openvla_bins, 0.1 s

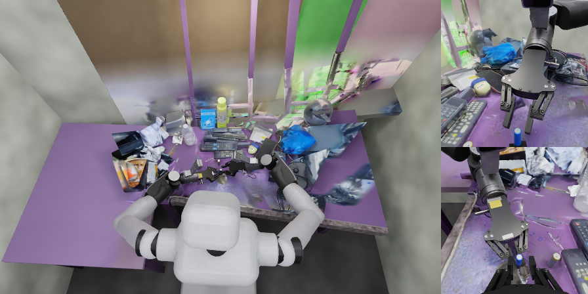R 17 122 1375, -86 19 48, 8 -87 49, 23. L -3 143 1405, 92 -10 39, 29 83 -48, 9. Camera 1342, 0 -50 -87

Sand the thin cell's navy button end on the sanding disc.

126 129 129 128 128 128 82 128 128 128 128 128 128 0
